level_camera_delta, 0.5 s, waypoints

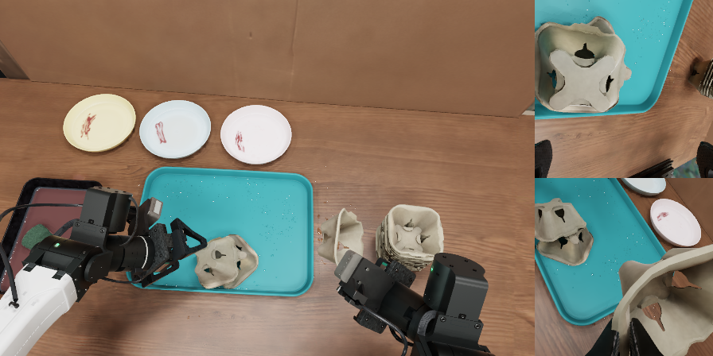R 139 614 163, -52 58 63, 53 -36 77, 8. L -134 694 212, 66 72 21, 67 -69 25, 86. Camera 847, 2 88 47, 100 -2 0

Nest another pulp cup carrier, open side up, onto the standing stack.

R573483528500507450492 L498545517495522530501
